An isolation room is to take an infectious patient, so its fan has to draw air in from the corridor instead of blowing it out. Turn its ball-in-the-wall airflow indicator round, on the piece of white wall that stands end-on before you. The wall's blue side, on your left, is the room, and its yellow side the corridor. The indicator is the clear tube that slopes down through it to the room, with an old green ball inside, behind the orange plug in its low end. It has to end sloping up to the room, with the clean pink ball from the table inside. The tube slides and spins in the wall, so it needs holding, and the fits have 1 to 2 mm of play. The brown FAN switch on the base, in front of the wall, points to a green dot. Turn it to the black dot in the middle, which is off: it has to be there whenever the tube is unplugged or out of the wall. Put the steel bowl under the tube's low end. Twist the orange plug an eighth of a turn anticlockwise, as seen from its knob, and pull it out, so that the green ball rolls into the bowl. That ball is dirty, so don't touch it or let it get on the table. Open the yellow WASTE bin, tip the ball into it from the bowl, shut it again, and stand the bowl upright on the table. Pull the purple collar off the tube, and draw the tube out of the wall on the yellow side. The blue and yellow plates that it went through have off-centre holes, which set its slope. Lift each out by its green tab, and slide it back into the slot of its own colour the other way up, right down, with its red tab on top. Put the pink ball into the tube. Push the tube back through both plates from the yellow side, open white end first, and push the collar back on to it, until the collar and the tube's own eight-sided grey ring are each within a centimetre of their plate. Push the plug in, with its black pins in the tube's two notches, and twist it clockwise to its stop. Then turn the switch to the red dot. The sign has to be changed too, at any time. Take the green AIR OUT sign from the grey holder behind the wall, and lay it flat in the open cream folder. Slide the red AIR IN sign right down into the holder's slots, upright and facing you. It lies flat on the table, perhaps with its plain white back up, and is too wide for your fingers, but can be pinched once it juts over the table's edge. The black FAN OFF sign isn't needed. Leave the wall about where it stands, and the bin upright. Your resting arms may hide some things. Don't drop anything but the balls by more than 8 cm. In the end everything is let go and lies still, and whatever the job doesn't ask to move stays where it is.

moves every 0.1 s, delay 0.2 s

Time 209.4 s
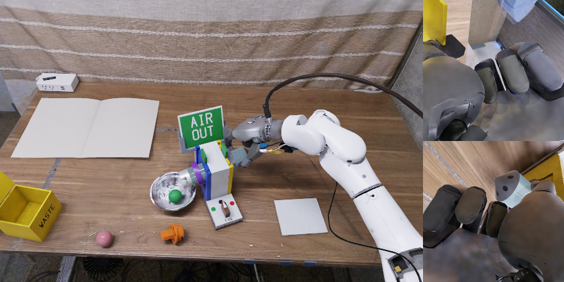C548 R522675388476597491535500406046e590632285 L347653359479596517427473562073e383618227

L496499502
L499498501
L500498501
hold
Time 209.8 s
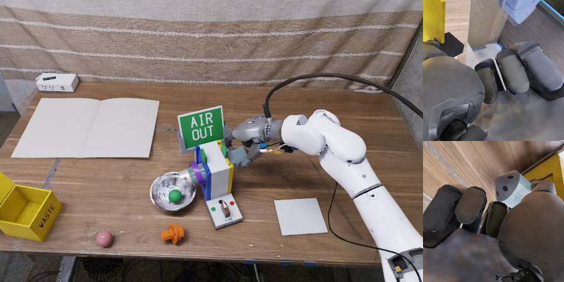C548 R522675388476597491535500406046e590632285 L345653360480597516426474563073e383618228

hold
L514492498500501500500
L527486496501502500500
L534482495501503500500
L522490496
L523500498501507500500
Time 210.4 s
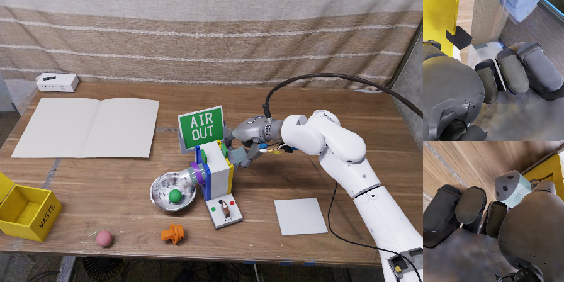C548 R522675388476597491535500406046e590632285 L354649359481597517428474564073e383618226

L529508499501513500500
L530511498500513500500
L528511497501512500495
L532512498501514500495
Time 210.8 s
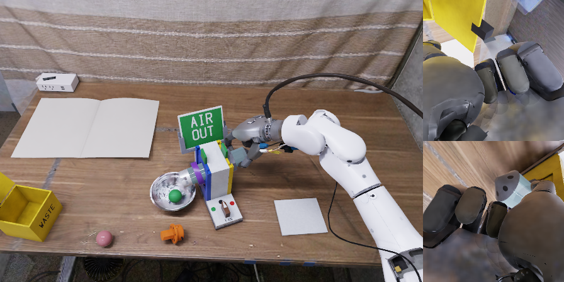C548 R522675388476597491535500406046e590632285 L364650359483596520437473573073e384618222

L528513497500512500500
L527512498501512500500
L531512499501514500500
L527512498500512500500
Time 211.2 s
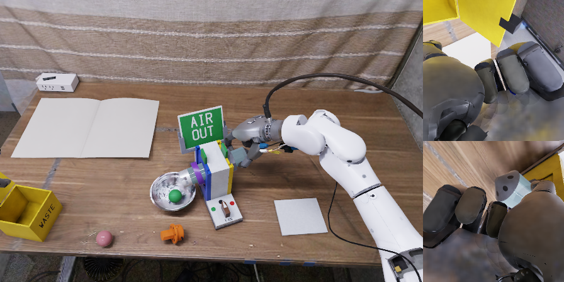C548 R522675388476597491535500406046e590632285 L377654359488596526453471584071e385618218

L526513498500512500492
L531514499501514500492
L528513498501513500500
L529514497500513499500
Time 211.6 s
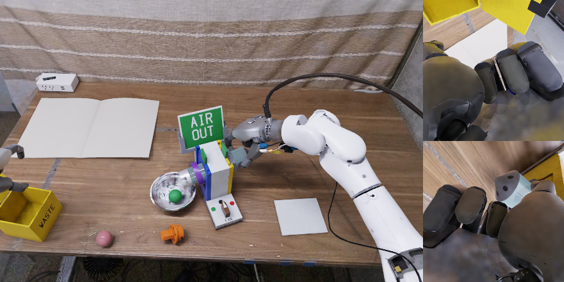C548 R522675388476597491535500406046e590632285 L387657359492595529468470590062e385617216

L532515498500514499500
L528514499500512500500
L528514499500513500492
L532513499501515500492
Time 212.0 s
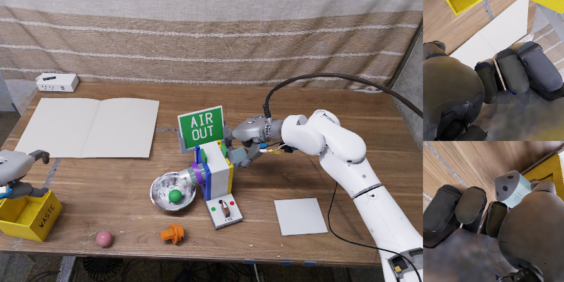C548 R522675388476597491535500406046e590632285 L399662359498595531484469594062e384616217

L528512499501512500500
L528513499500512500500
L533514500500514500500
L529512500501513500500
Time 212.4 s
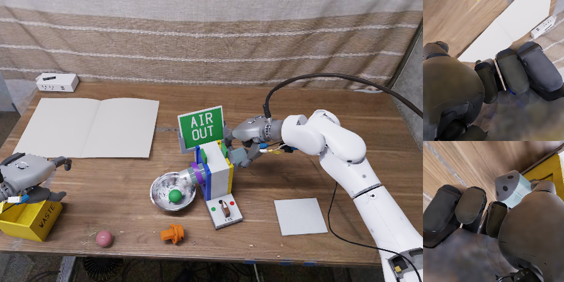C548 R522675388476597491535500406046e590632285 L410666358503595532501468595054e382614221

L528512500501513500492
L532514500501514500492
L528512500500513500500
L529513499500513500500
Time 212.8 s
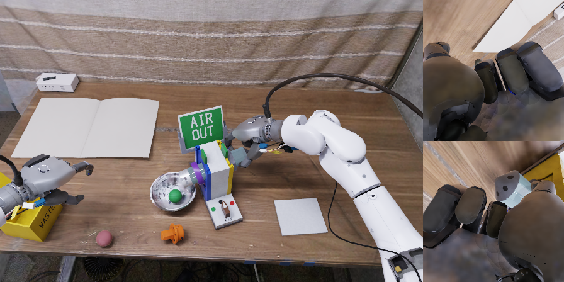C548 R522675388476597491535500406046e590632285 L422670359510594533519466592046e381613228

L532513500501514501500
L529512500501513500500
L529511500501513500492
L532512501501514500492
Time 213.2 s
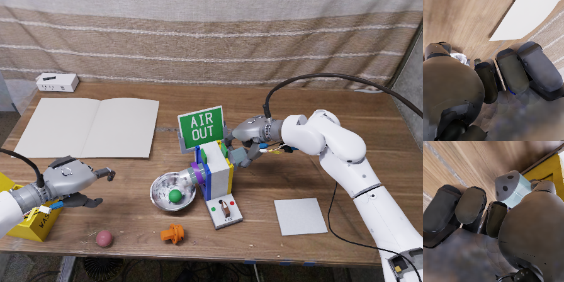C548 R522675388476597491535500406046e590632285 L434675358515594532535465587046e380613237

L529510501501513500500
L529510502501513500496
L530510502501513500500
L530509501501512499500
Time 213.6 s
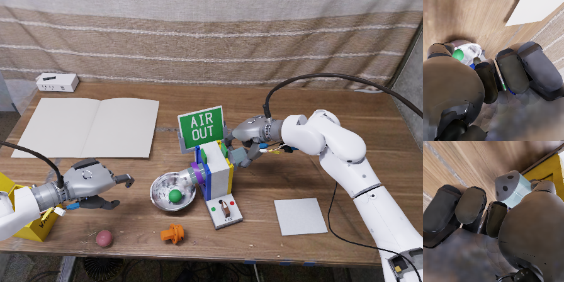C548 R522675388476597491535500406046e590632285 L446680358521593529553464577034e381616247

L518504502501507499500
L515503502500505499500
L514505501500506500500
L516505500500506500500
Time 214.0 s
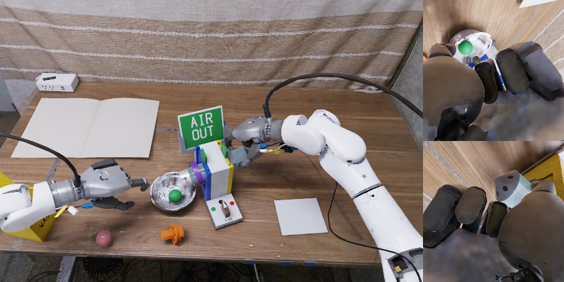C548 R522675388476597491535500406046e590632285 L452682359524593528560463571033e384620254

L513503501501505500500
L511503500501504499500
L509503500500504499500
L508503500500504500500
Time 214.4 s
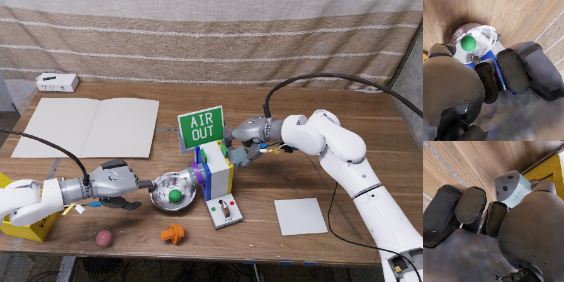C548 R522675388476597491535500406046e590632285 L458684359526593527565463566033e386621258

L509502500500503500500
L509502500500503500500
L506503499
L503501500
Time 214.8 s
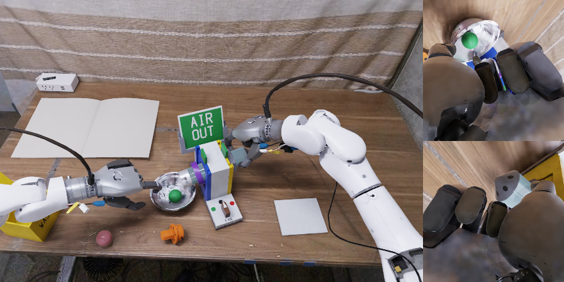C548 R522675388476597491535500406046e590632285 L460684359527593526568463564033e387622261

L502501499
L502501499
L502501499
L501501499
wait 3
L503511501
L504519503
L505521503
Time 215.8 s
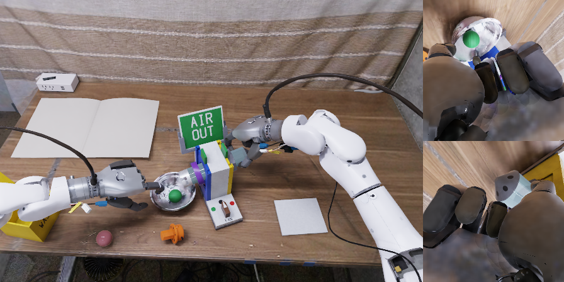C548 R522675388476597491535500406046e590632285 L461687359527593526568463563033e388624262

L503514503
L503511503
L503510503
L503508503
